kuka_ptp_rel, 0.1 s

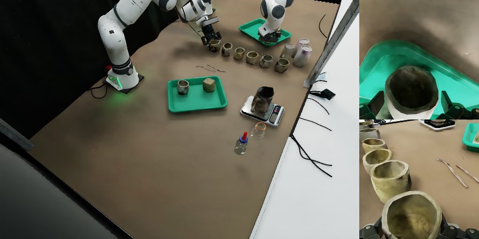R joints 57 55 26 -84 -71 96 141, 342 42 38, 69 -39 -61, -49 -87 1, 80. L joints -13 61 -26 -66 48 89 31, 623 332 38, -15 61 -78, -98 -22 1, 90. Camera 853 -1139 865, -37 48 -79, 84 54 -6

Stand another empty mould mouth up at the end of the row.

R: PTP_REL {A1 0.03, A2 0.06, A3 -0.05, A4 -0.04, A5 -0.04, A6 0.01, A7 0.06}
R: GRIP(90.0)
L: PTP_REL {A1 0.03, A2 0.10, A3 0.05, A4 -0.09, A5 0.01, A6 0.19, A7 -0.07}
L: GRIP(90.0)
